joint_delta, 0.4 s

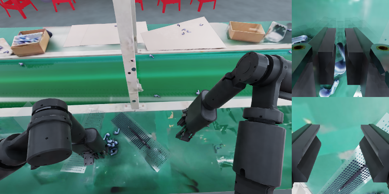R joints -56 114 103 -90 -18 117 94, 527 -169 93, 5 19 -98, -98 21 -1, 39. L joints -121 -100 149 -92 -24 115 104, 444 140 38, 1 0 -100, -13 99 0, 8. Torso joints 124. Base. Camera 308 -44 613, 58 1 -81, 1 -100 -1

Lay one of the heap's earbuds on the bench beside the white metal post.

R500500500500500500500501 L547431423509616550143493 B500500500
